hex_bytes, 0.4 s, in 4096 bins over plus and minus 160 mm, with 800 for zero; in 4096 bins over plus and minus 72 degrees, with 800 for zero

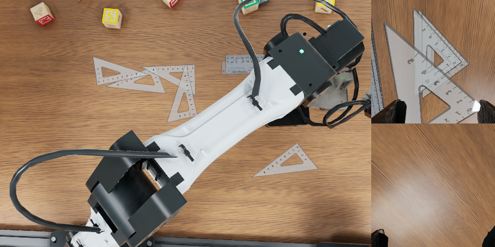R 275 711 76, 0 100 1, 64 0 77, 73. L 84 759 138, 1 100 3, 4 3 -100, 54. Camera 851, -11 99 13, 99 11 0

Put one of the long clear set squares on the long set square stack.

8038007FC8008008004967F97F68097FB801801861
